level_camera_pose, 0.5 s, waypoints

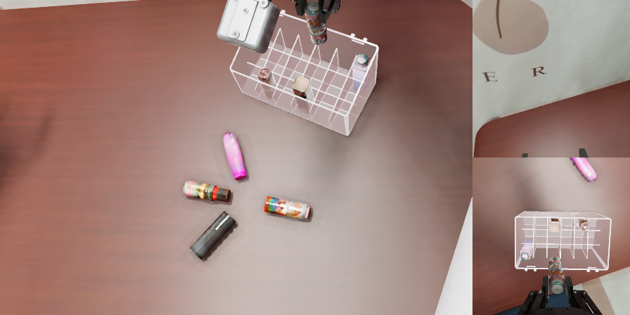R -29 542 385, 0 100 0, -88 0 48, 22. L -499 542 367, 27 57 78, 94 4 -35, 70. Camera 707, -20 92 35, 98 22 0
R493636346500600500412500548022 L375635342527557578594504465070

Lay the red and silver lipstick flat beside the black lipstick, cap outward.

R473640302496597524400497496017
